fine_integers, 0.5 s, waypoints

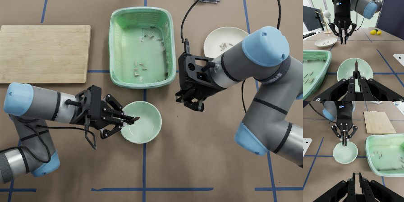R 452 -113 119, 1 44 -90, 100 2 1, 16. L 393 39 79, -2 -82 -58, -100 2 0, 11. Camera 189 -18 796, 35 -1 -94, -1 -100 1
45240,-11298,11927,-19493,-19898,-4718,1600,39338,3857,7869,16303,-16526,8418,1060

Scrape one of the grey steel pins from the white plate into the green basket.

39135,-988,10788,-18845,-18554,-6011,34,39355,3864,7896,16297,-16527,8424,24
